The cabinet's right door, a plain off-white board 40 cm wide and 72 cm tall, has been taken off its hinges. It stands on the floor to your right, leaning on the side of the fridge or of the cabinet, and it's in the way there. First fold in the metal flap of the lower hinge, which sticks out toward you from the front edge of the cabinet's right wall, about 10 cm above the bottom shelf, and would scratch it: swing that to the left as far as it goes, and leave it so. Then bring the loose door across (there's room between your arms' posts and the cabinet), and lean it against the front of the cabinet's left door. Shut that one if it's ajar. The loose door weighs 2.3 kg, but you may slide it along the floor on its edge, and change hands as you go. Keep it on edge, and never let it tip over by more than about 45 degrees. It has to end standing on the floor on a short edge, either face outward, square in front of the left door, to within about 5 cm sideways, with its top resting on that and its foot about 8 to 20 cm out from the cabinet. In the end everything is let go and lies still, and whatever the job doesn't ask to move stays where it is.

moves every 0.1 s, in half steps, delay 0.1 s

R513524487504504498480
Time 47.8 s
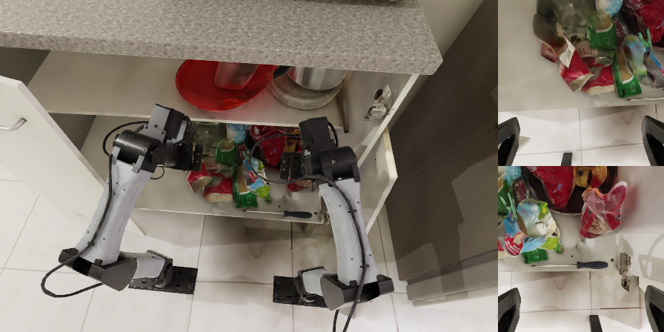C559 R538669346503588547600500493098 L452667354506587549599499489098

R525548474508506499480
R532554463510508497491
R540550460514510497480
R542552462515510495480
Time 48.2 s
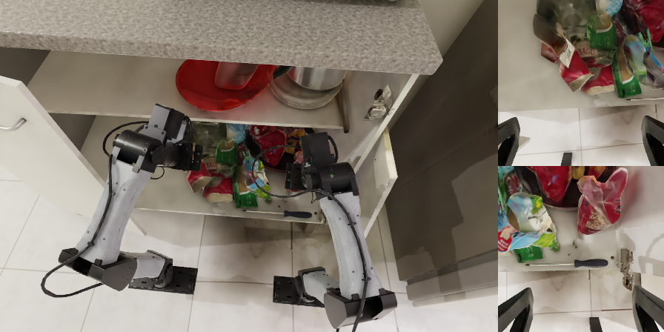C559 R540678342504587549600501491073 L452667354506587549599499489098

R542556464513510495491
R542558464513510493480
R544558464513510493480
R542556464511508493491
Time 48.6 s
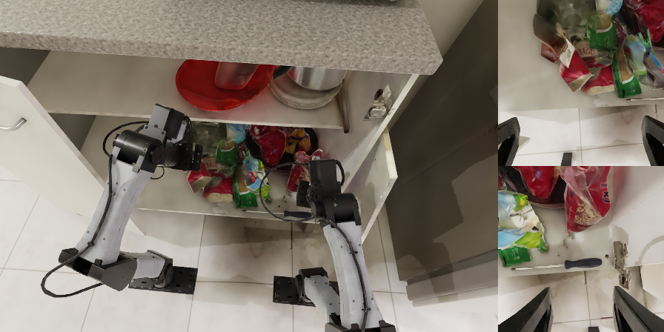C559 R546688336507583555599501485044 L452667354506587549599499489098

R542556466513508493480
R538558468513506495480
R532556467510506497490
R518536480508502499500
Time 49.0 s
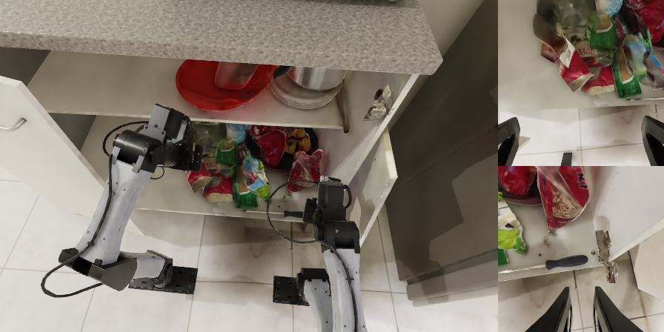C559 R553699330514579560598499478020 L452667354506587549599499489098

R514528485508500499480
R513526489508500499480
R511526487506500499500
R509520491506498499500
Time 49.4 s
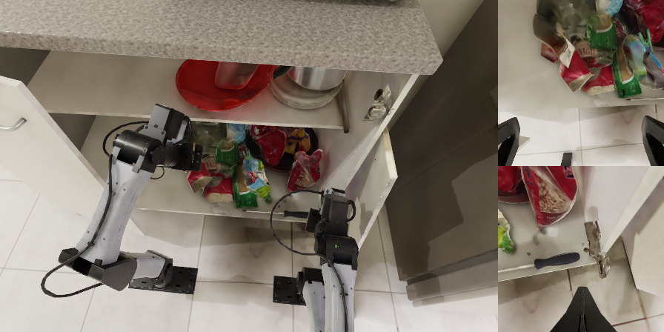C559 R557704326516577562597499475000 L452667354506587549599499489098

R507516493506498499500
R507512495508498499500
R505512494508498501500
R504510496506498501500
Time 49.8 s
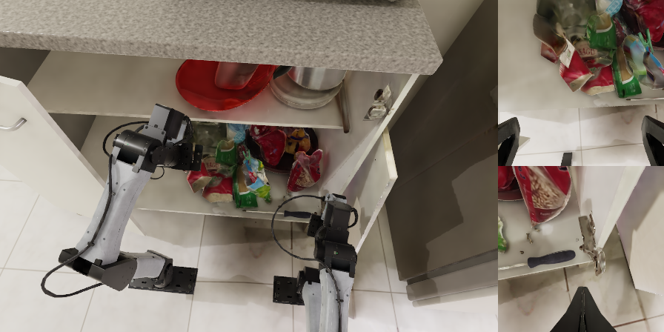C559 R558708324517576563597499474000 L452667354506587549599499489098

R504510496506498501500
R502508498506498499500
hold
hold
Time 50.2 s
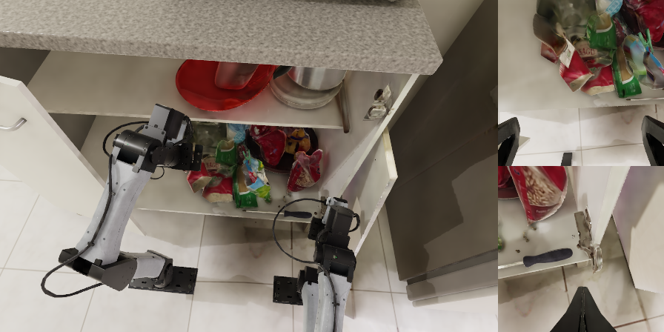C559 R559710323518575564596499474000 L452667354506587549599499489098

R500496504
R500496504
hold
hold
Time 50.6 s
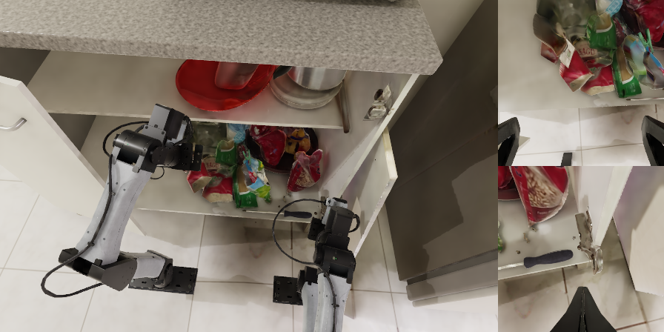C559 R559710323518574565597499474000 L452667354506587549599499489098

hold
hold
hold
R526516501502510500500
R552534501502520500500
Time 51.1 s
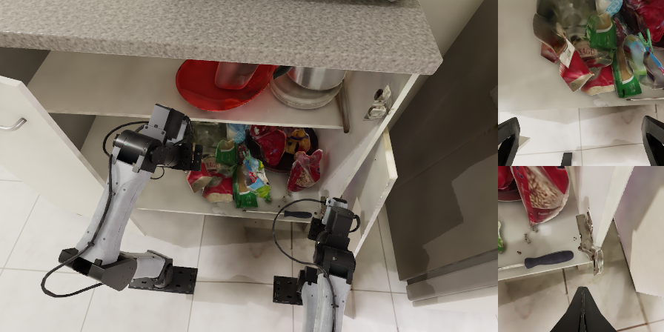C559 R560710324518573566596500474000 L452667354506587549599499489098

R553542497500520500500
R544552501500518500500
R540564506500518500500
R532562503498518502500
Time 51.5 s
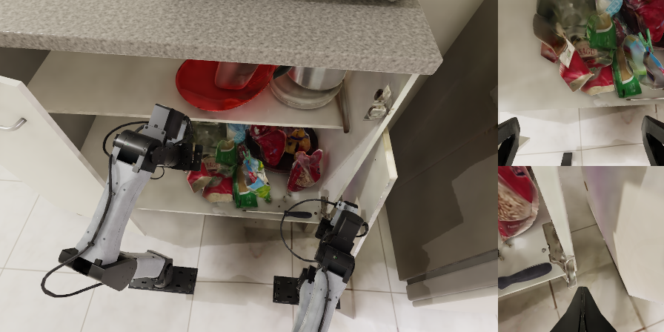C559 R569716325528570566592499461000 L452667354506587549599499489098

R526570503493512505500
R525572509496508504500
R508572505493498505500
R488562501491488505500
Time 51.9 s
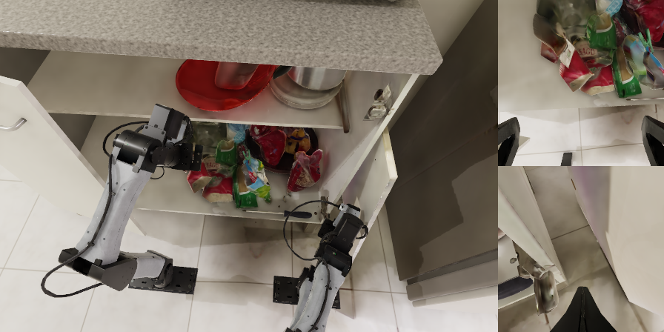C559 R575726327532569565590500456000 L452667354506587549599499489098

R472536501494478503500
R462518500496474502500
R456508497498470502500
R452506495498468502500
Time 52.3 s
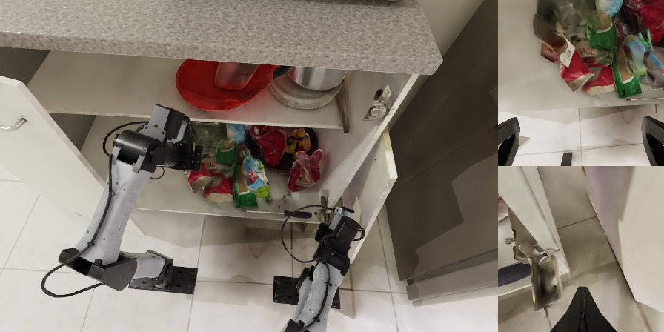C559 R572732327526571566593500463000 L452667354506587549599499489098

R450504499498466502500
R443504502500464504500
R439504508500462504500
R434504511499460506500
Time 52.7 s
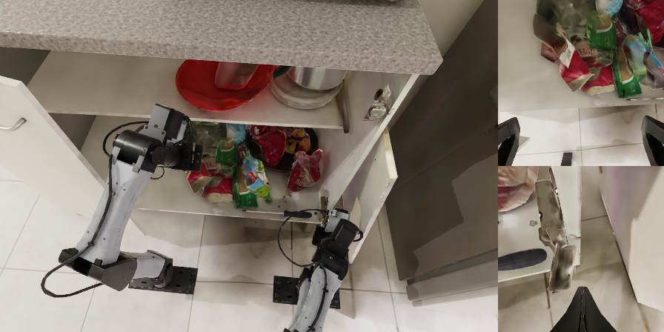C559 R567732326520571567597497474000 L452667354506587549599499489098

R436504515501466506500
R444502518501476506500
R458502520501484506500
R476502522499494506500
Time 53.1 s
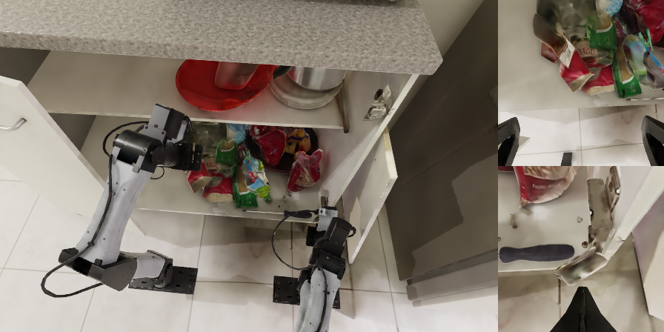C559 R560732328509571570599498490000 L452667354506587549599499489098

R488502515
R497502514
R501498514
R502498516
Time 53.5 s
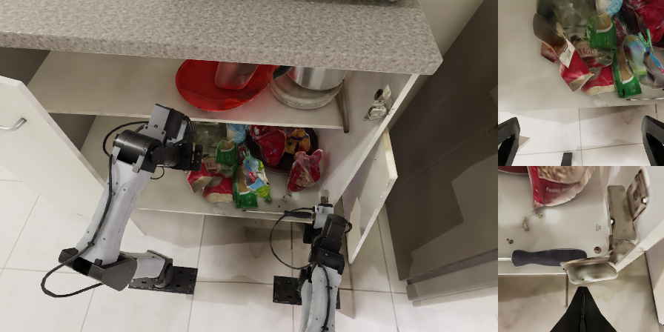C559 R557733331505571570600500493000 L452667354506587549599499489098

R502494518
R504492521
R504490521
R506486517
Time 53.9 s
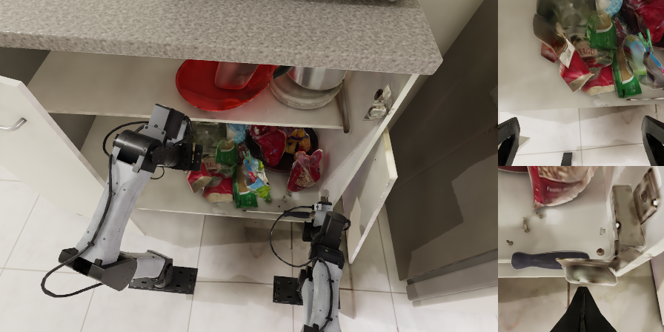C559 R557735332504572569600501493000 L452667354506587549599499489098

R504482517
R504478517504502496500
R504478517504502498500
R504478517506502499500
R504478517506502499500
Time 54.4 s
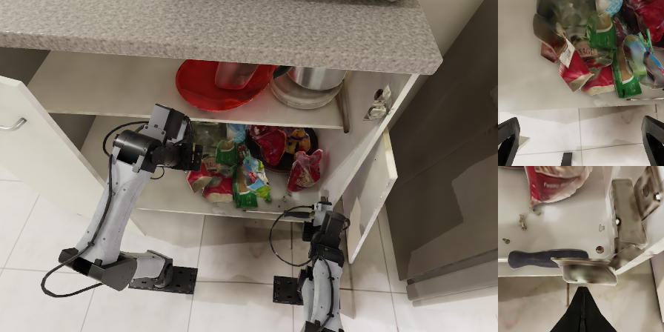C559 R557736332504573568600501492000 L452667354506587549599499489098

R504478517506502497500
R504478517506502497500
R504478517506500497500
R504478517506500499500
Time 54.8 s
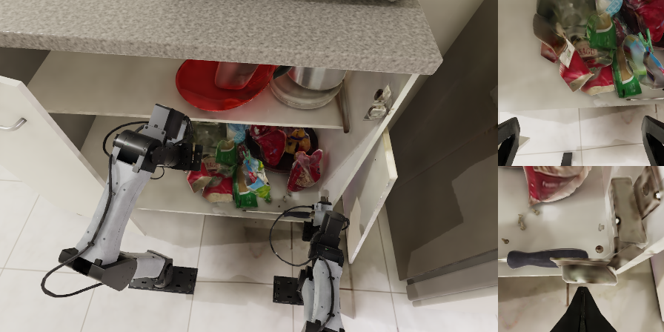C559 R557736332505574567600501492000 L452667354506587549599499489098

R504476517506500499500
R504476517506500497500
R504476517506500497500
R504476517506500497500
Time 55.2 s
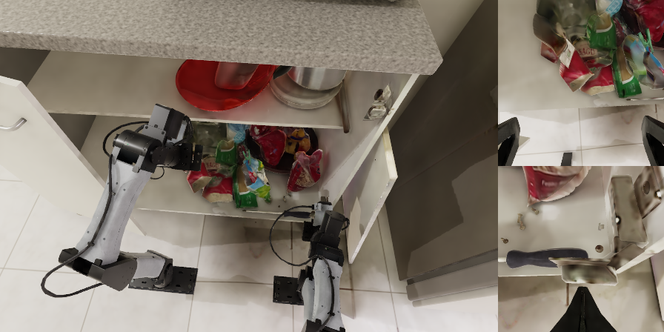C559 R557736332505574567600501491000 L452667354506587549599499489098

R504460484508500499500 L462512474499504510476
R505444450508500499500 L425526450498506518476
R514408439506494497500 L401532425498510524464
R521378450505482494500 L400528413499514528475
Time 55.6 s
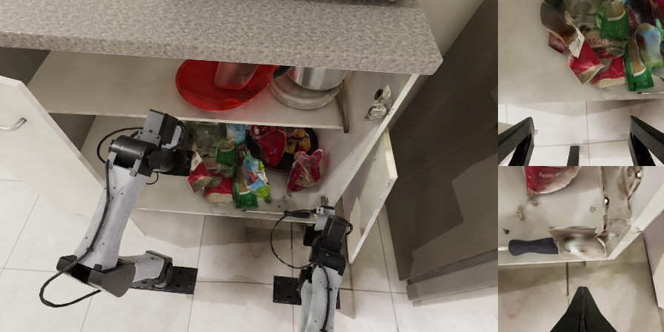C559 R558732325507575566599502488000 L445672350501589546599504490069

R516378457500470496500 L409536408495516530464
R508394461500462498500 L413548411493516531475
R500426462500460502500 L419554409489514533468
R500440462504462500500 L423556408486514535479
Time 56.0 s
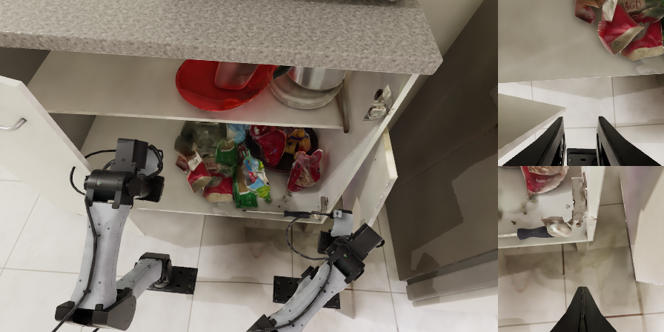C559 R563716314504580560599505488000 L429679334491590543598516488021

R501454456508472499500 L426558404480510534485
R505460450512482497500 L426560402478504536500
R521470448514502501500 L430558396474498536500
R538480448516520506500 L433560392468492533500
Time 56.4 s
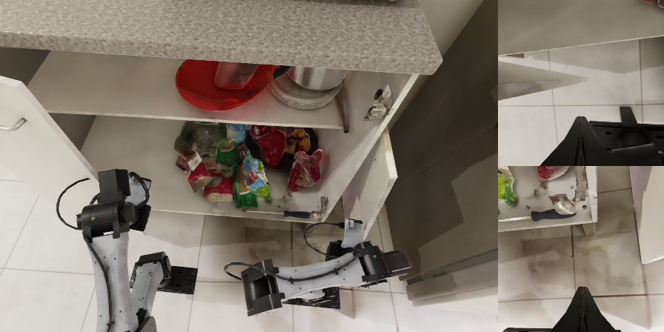C559 R564710304495581558598515487000 L417690318477591535595529488000

R545492454515536514514 L439554389467480529500
R544502462516546522508 L446550386463472522500
R537506474515554532507 L452534404476460514500
R534510483516560540500 L455520427491452507500
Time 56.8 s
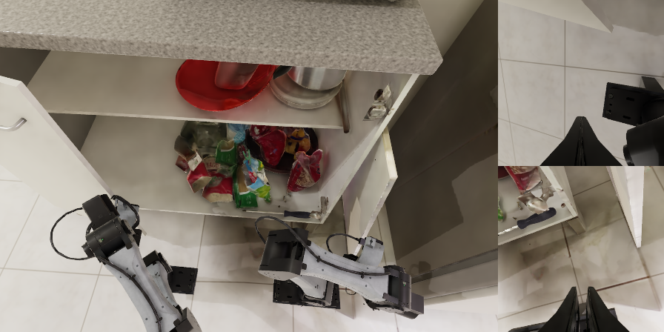C559 R572711295501579562590526466009 L407700300462591513592538503000

R531516491517566548509 L450498479517458506500
R524520497520572554507 L446486519540464502500
R520526504522574561510 L437472560558478502500
R515532510523576565507 L429464583570488501500
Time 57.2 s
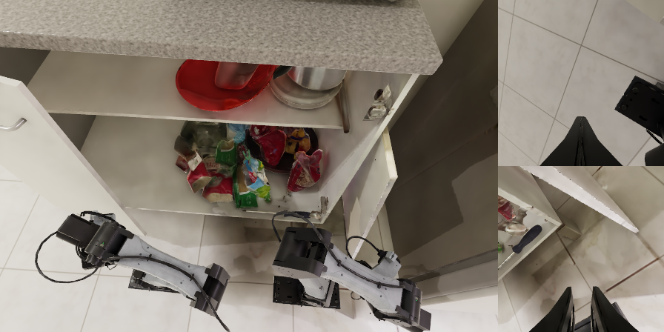C559 R579714291505577564569544442018 L397700293454588507585541534000

R513532513523578565509 L427446601580498502500
R510534517525580567506 L428430609588504505500
R510534521525578569509 L432412616590516505500
R510534523527578571507 L440400616590524505500
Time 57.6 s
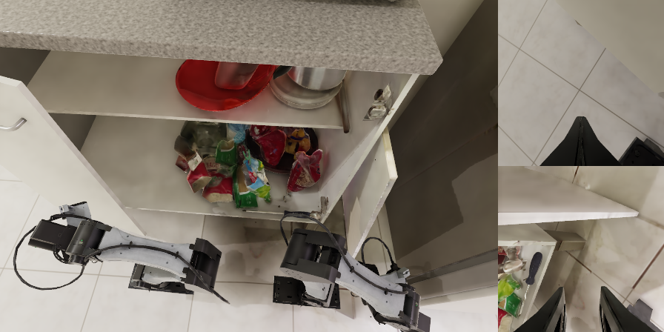C559 R583721290510575566531560426030 L383695306451579536582528550000

R507536527527578573509 L452394614588532505500
R503536528529578573506 L463390607586538505500
R501538530528576575509 L478386596582546502500
R501538532528576575507 L489384587580552502500
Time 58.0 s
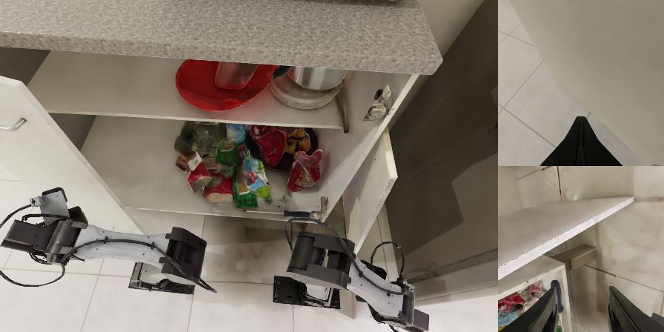C559 R588727291514573566485568428042 L372684321456556570588512546000

R500538534528576575510 L510408577558546500500
R498538534528576575507 L527436567537540496500
R496540536530576578508 L534448560520534500500
R492540535530576580506 L526456559514530503500
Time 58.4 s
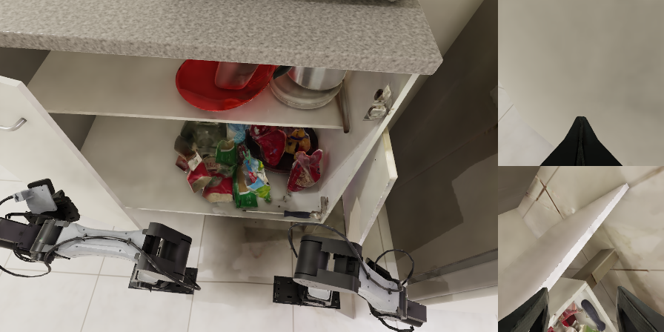C559 R593734294519572567444563447055 L371677332473536589595499530000

R488540535530576582500 L518462556510528505500
R488540535530574582500 L517466554508526505500
R487542533530574580500 L518466560508530505500
R485542533530574580500 L527466571510536505500
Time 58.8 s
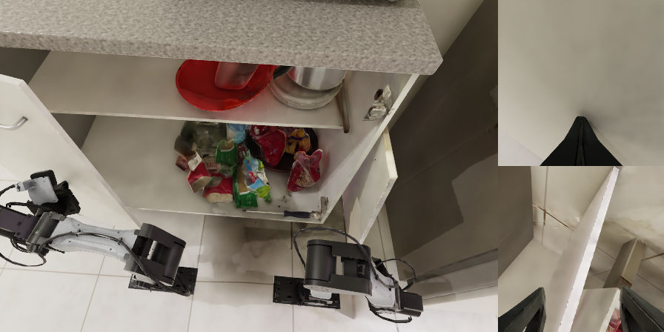C559 R596740298521571567414546478059 L371676338481536591598498521000

R477530526523554565500 L527466567510530505500
R472518517517534548500 L526466559511524507500
R475510511511518529500 L523464553510518505500
R475508509508508519500 L523466551510516503500
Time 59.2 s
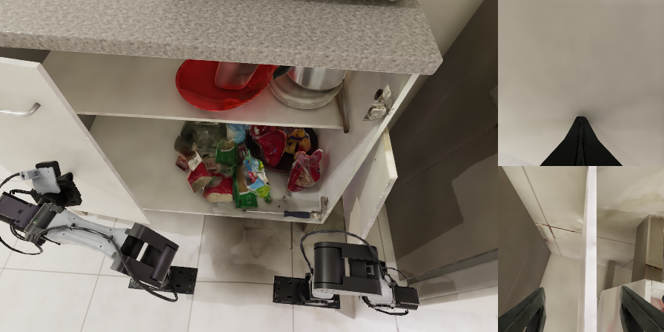C559 R597743301522571567403524505059 L372676345488536592599498514000

R475508509507504513500 L523466553512516503500
R475508509505500511500 L523466553512514503500
R479506508505500509500 L524470543510514501500
R489502505 L525474533510514499500
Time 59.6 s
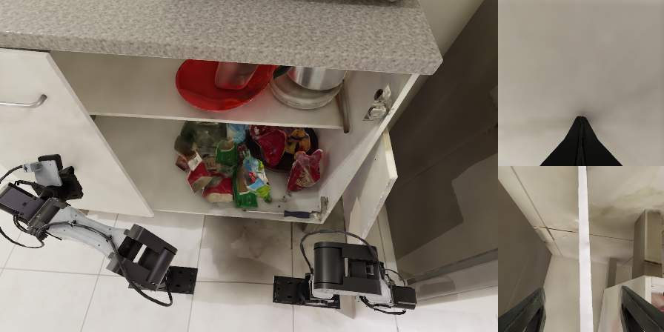C559 R595744301520570568402519509059 L372675349488536593599499514000

R492502503 L525472533510516503500
R494500501 L525474533510516505500
R496500502 L525472533509518507500
L525474533509518507500
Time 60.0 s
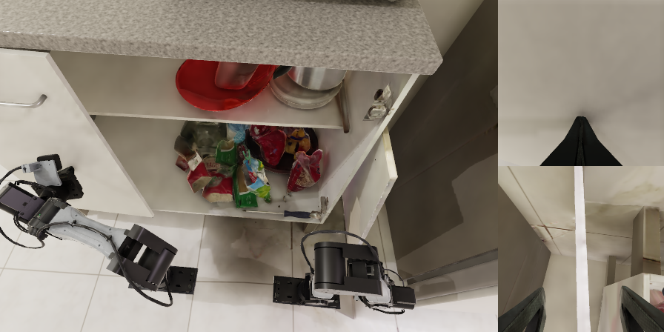C559 R595744302519570569402518509059 L372675349488536593599497515000

L525472533509518507500
L525472533509518507500
L525472533509518507500
L525472533509518507500
L525472533509518507500
L525472533509518507500
L525472533509518507500
L500500500500500500500
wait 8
R503504526 L524498486514508503500
R507510553 L545496471526516505500
R509510567 L576494470534522502500
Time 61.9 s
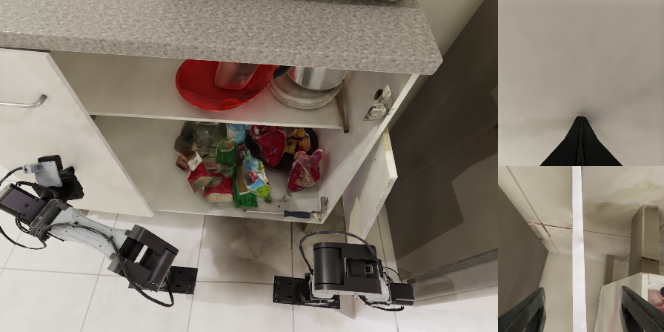C559 R594744305519569570402520506059 L373676348488533594599498513000

R507512565499512510500 L593482479538526504500
R507512551497516514480 L589480491536526500500
R506514539494516516480 L575486496533524493500
R508514517495516514490 L550496505520518484500
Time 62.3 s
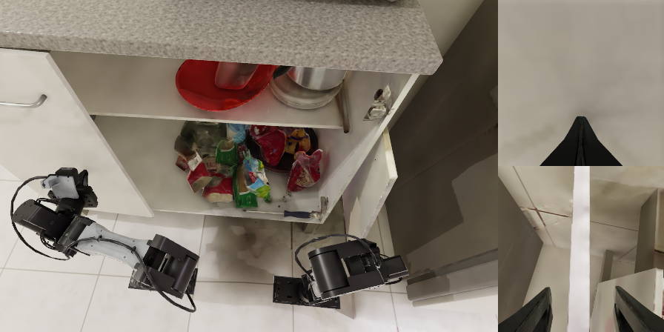C559 R595744317518567572403522503045 L384674346496513599600508503000

R510514501495514510500 L531504513506510477500
R511510495496510504500 L518502520502506480500
R509510495496508502500 L508500521501502488500
R509508495496506500500 L503502526499498492500
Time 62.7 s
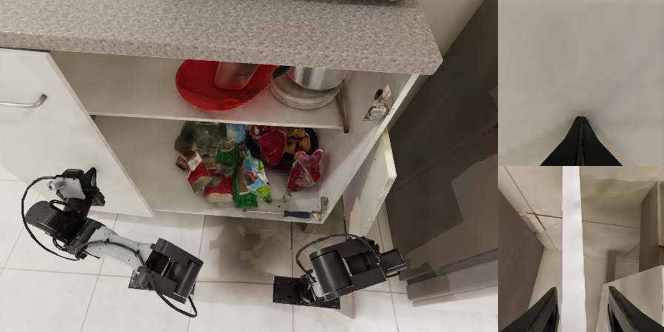C559 R595745319518569570402518507040 L389674348503506600600503497000

R507508495496504500500 L507500533499500494500
R505508494 L507498529
R504506496 L504496521
R504502498 L505496515
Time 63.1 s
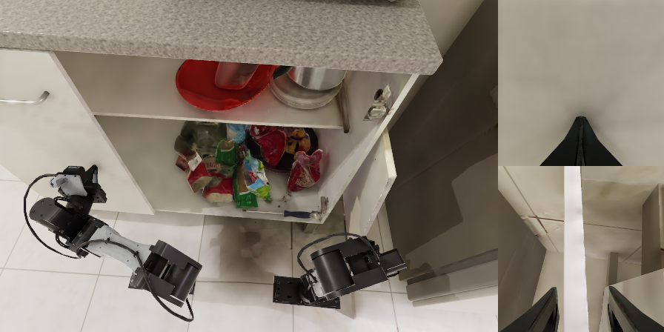C559 R596746319519570569402518509040 L389674350502507600600501498000

L507496515
L507496515
L507496515
L507496513
L507496513
L507496513
L507496513
L507496513
L507496513
L507496513
R504498500 L506496517
R506498499 L508496521
R506498501500500500460 L508496521
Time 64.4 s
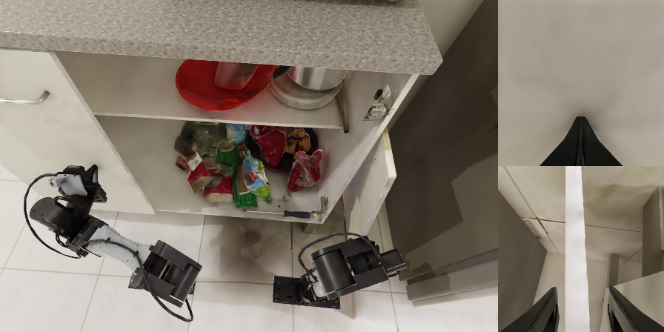C559 R596746318519570569402518509040 L389674350502507600600501498000

R506496501500498500460 L508496517
R504496502500502502484 L506496517
R502498502500500502488 L506496517
R500498500500500504488 L506496517
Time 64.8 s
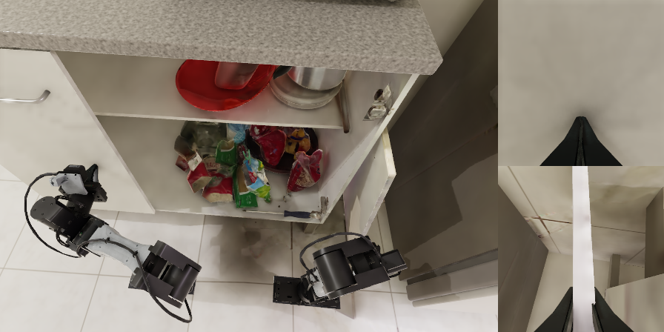C559 R597746318520570569402519509013 L389674351502507600600501498000

R500498500500500504488 L506496517
R508496499501504506490 L503496474
R512496497501506510490 L501496434
R514496497503506514490 L479508433495494487500
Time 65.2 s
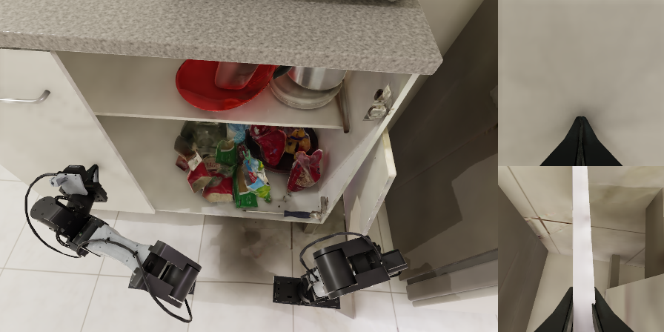C559 R597746318520570568402519508013 L389676349501508600600497499000

R516496498502508518490 L467502454495488485500
R516496498504508521490 L460504474494482481500
R516498498504506521490 L448508477493476475500
R516498498504504521490 L442516476489472469500
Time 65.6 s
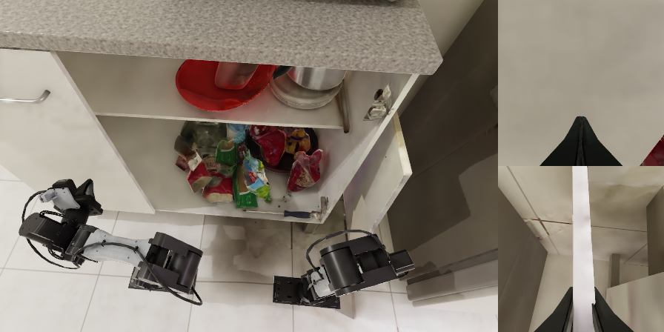C559 R600745318516571569401514508013 L384681342496513599598481507000

R518496498504502519490 L438520474488468465500
R518496500505498515490 L440524474486468462500
R518496502505496513490 L444526474486468462500
R516492504505494507490 L450530475486470462500
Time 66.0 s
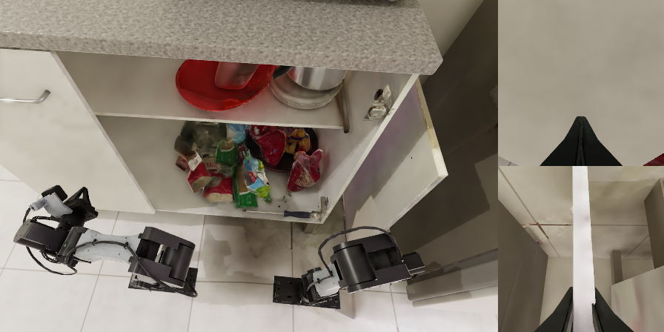C559 R604745318510572569401504510013 L378689338487523597589460521000

R514488503506492503490 L454532477484472460500
R515474495505494494490 L462536480482474458514
R520462486503494486490 L468536483482476460508
R523452476504494480490 L477536488480478460508
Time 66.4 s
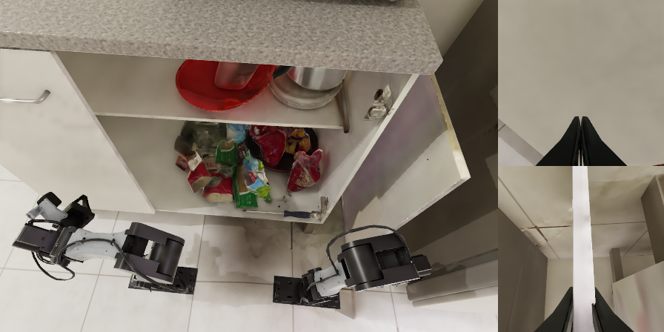C559 R605745317505572569401497510013 L374698336484536592573441535006

R531442471505494472490 L483538490480482460500
R534444465503492470490 L491538493478484460509
R536448462503492468490 L498540498478488460507
R539452454504490466490 L504538500476490459509
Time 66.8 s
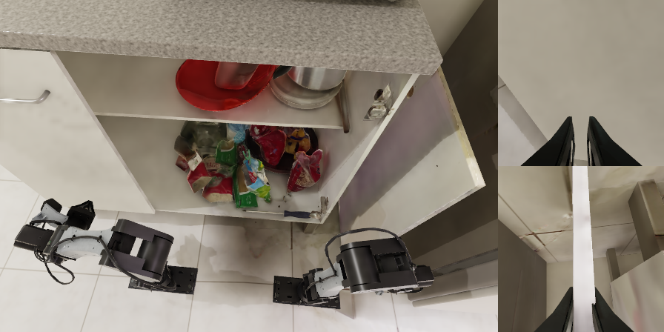C559 R602744311502572569401492512013 L375707335489550586551428547015

R538456448504490466490 L508538501474492459507
R540458444502490464490 L514538501472494461510
R542460444502490464490 L516538500472494463507
R542464442502490464490 L520536498469496465509
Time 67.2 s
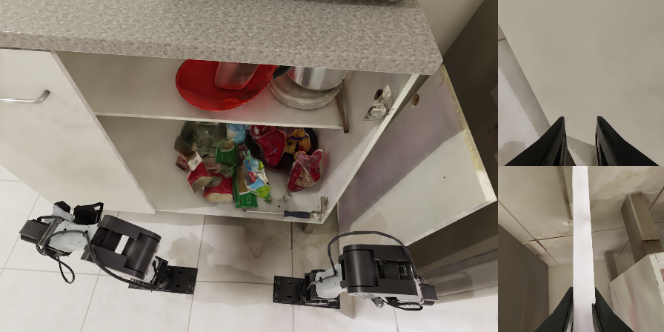C559 R600743301501573568401490513013 L380716335504562578531425558027

R542468440502490464490 L523534496467496464506
R541470438502490466490 L525532493466496464509
R539470436501492468490 L525530489465496466507
R537470433501492470490 L528528487463498468510
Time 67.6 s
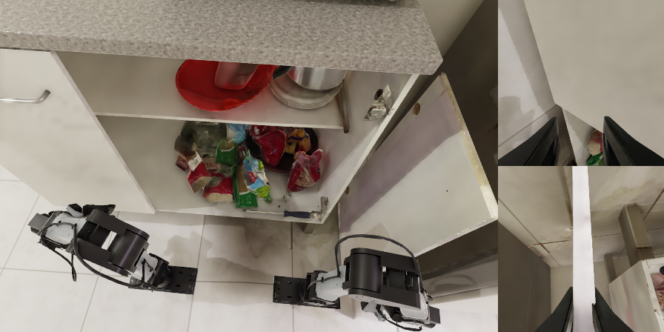C559 R600742292502574568401491513013 L388724335520572566514431571038

R533472431503492470490 L528526485461500468507
R532472427503494470490 L530522481461500470508
R530474423501494470490 L528520479459500472505
R522474422501490472490 L531516475459502474506
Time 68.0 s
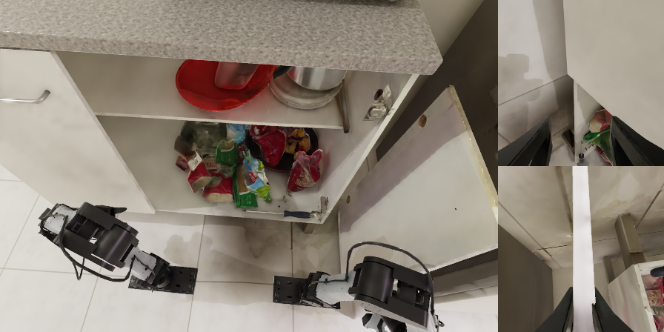C559 R598742281501574568402489514013 L396729332538577550503445583049

R512474421501486474490 L529514475457504473500
R502476426502484478490 L531510471456506475506
R491478433504484480490 L529506471454508475505
R492478439504482478490 L527502469454508477506
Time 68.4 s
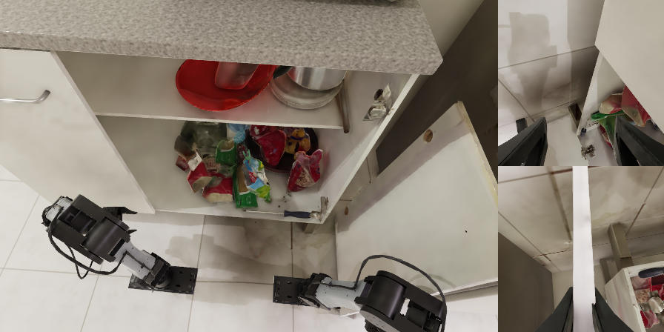C559 R595742268497574567402485513013 L405731328555578530498465594056

R494478441504480478490 L525500468454510479500
R500476438506478477490 L524496466452512481505
R503474436507476475490 L524492464452514483500
R509472437509474475490 L509494475467508493500
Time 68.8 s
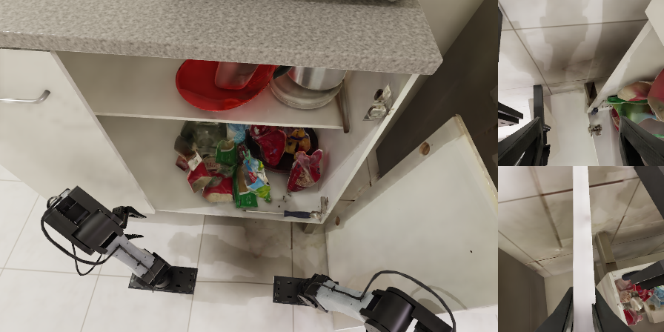C559 R590742257490573567402480507013 L412731323569572507502488599062

R514470439511472475490 L495498485480504500500
R520470444513468473490 L489498493490500503500
R519470448513466473490 L488496497492500501500
R519468454515466473490 L490494497
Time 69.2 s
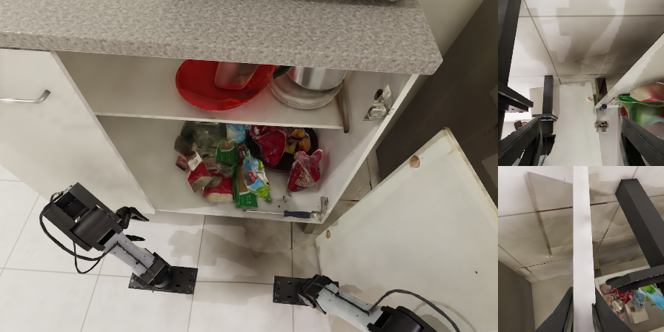C559 R589741244480573565403478496013 L414731321571571499504497600062

R517466455517466474490 L490494499
R520472464517474474490 L492496499
R521480472517480474490 L494498497
R533492487515492469490
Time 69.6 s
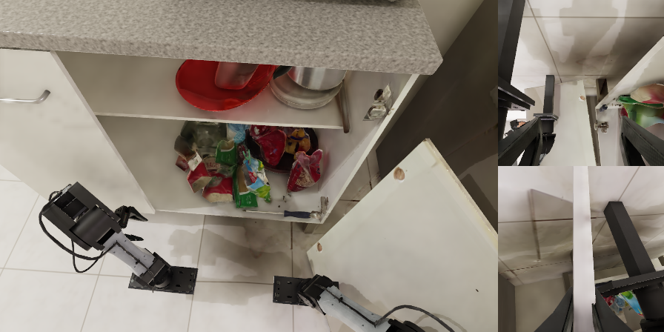C559 R591741235473573562404479483013 L413731321570571497505500600062

R545502495511502467490
R540494502511504469490
R540488504509506471490
R538484502507506471490
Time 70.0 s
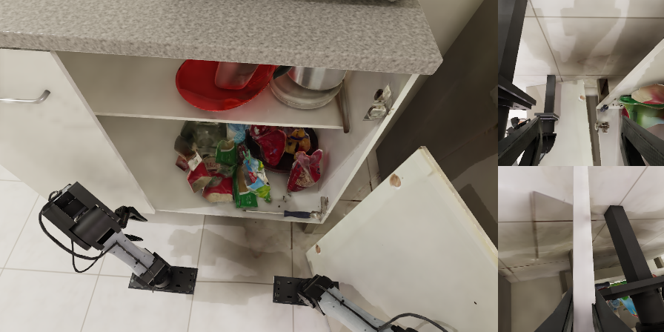C559 R591744233472572564404481480013 L413731321570571496505500600062

R538482502507506471490
R538482502507506471490
R538482502507506471490
R538482502507506473490
R538482502507506473490
